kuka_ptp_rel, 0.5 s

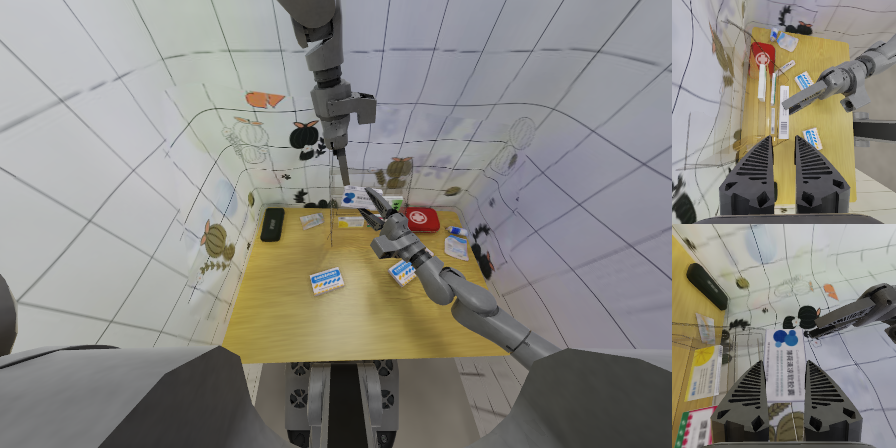R joints -77 -44 -20 -118 -53 0 -18, 499 -70 285, 85 52 3, 8 -18 98, 75. L joints -77 12 131 -83 -79 42 -54, 514 -1 373, -5 -17 -98, -100 -4 6, 40. Base. Head 0 53. Camera 53 25 745, 60 1 -80, 1 -100 0

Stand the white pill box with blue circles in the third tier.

R: GRIP(72.4)
L: PTP_REL {A1 2.76, A2 -0.44, A3 0.04, A4 -0.46, A5 -0.68, A6 -0.32, A7 3.58}
L: GRIP(40.8)
